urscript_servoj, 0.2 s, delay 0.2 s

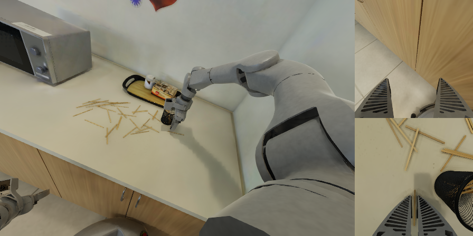R joints 54 -50 -146 -70 51 -26 48, 532 -453 31, 0 0 -100, 89 -46 0, 13. L joints 67 1 0 -102 -1 54 -1, 455 224 -177, 53 -2 -85, -2 -100 1, 119. Base. Head -33 45. Camera 60 -10 640, 57 -54 -62, -45 -84 32
servoj([0.9395, -0.8653, -2.5459, -1.2154, 0.8816, -0.4480, 0.8334]) # right
rq_move(228) # right
servoj([1.1664, 0.0180, 0.0056, -1.7876, -0.0130, 0.9365, -0.0198]) # left
rq_move(2) # left
set_base([0.000, 0.000, 0.0000])
set_head([-0.5829, 0.7922])

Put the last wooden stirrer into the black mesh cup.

servoj([0.9182, -0.8585, -2.5379, -1.1951, 0.8904, -0.4457, 0.8286]) # right
rq_move(226) # right
set_base([0.000, 0.000, -0.0001])
set_head([-0.5828, 0.7905])
